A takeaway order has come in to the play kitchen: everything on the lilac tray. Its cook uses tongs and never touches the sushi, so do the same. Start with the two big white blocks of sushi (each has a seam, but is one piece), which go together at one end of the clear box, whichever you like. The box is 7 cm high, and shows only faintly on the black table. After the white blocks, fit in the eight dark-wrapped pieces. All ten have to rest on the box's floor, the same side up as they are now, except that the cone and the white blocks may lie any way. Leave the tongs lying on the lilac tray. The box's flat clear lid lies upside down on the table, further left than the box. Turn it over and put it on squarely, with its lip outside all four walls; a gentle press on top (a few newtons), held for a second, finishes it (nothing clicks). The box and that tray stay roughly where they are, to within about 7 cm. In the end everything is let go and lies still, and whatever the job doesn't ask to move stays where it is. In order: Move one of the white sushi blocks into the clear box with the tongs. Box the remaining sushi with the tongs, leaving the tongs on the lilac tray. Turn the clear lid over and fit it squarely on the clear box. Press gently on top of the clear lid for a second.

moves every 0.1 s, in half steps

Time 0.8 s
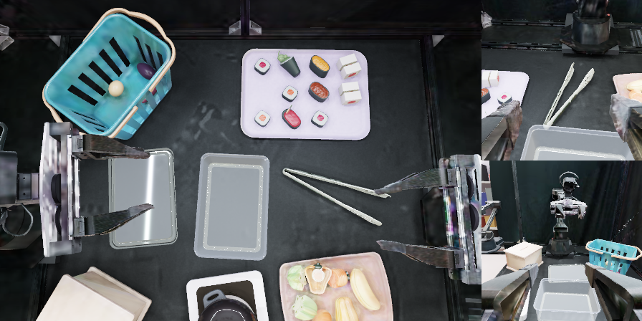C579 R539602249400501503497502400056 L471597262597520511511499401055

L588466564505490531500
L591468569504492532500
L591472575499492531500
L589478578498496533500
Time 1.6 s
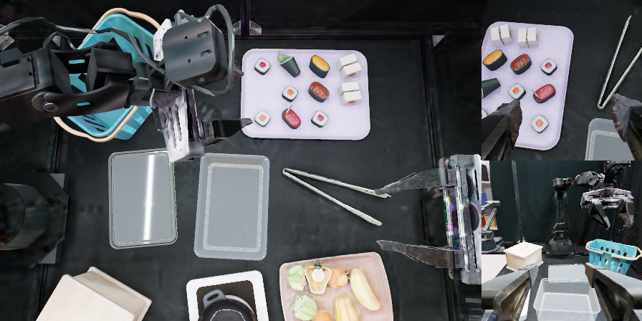C579 R539602249400501503497502400056 L500598289578560515514506401055

L555500580493508523500
L546500575494510519500
L536502571494510516500
L528498562494510513500
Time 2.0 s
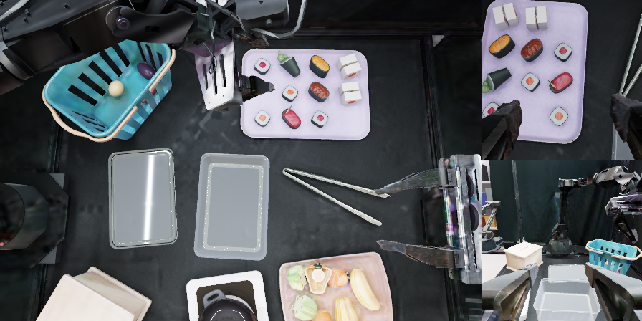C579 R539602249400501503497502400056 L508605302568573507508502400055

L521496552496510510500
L513490543498508506500
L509482532499508502500
L507476519
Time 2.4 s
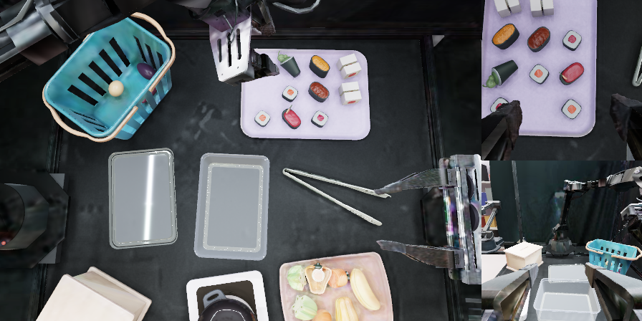C579 R539602249400501503497502400056 L511609309562578502504500400055

L503468508
L500464500502502494500
L500462497502502494500
L500462500504502493500
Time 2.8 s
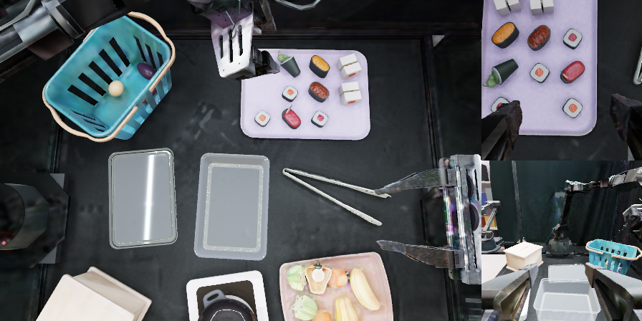C579 R539602249400501503497502400056 L511609310562579501503499400055

L500464500504500493500
L498468499502500494500
L498470499502500494500
L498478499
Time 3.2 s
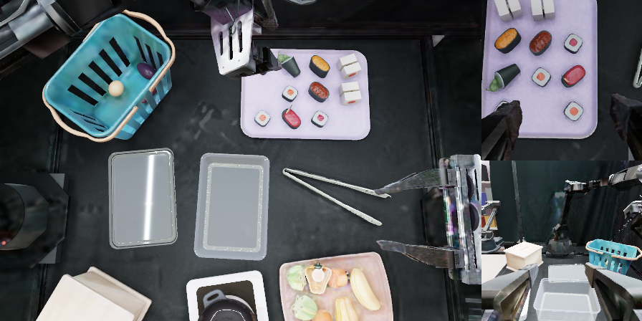C579 R539602249400501503497502400056 L511607310563577502503500400055

L497484500
L497492500
L498496499
hold
